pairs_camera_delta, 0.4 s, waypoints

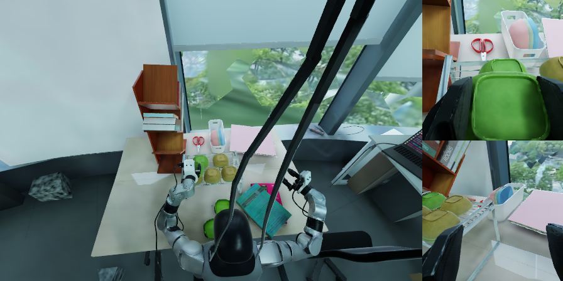R 351 158 860, -61 -59 53, 79 -37 49, 63. L -86 120 909, 7 -52 85, 100 -1 -9, 48. Camera 1021, -1 -67 -74

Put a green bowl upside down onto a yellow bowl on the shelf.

R: position x=+4 y=-4 z=-19 rotation rx=+3.6 ry=+6.4 rz=-0.8 grip=+1 | L: position x=-6 y=+11 z=+12 rotation rx=-3.5 ry=-4.2 rz=+0.3 grip=-43
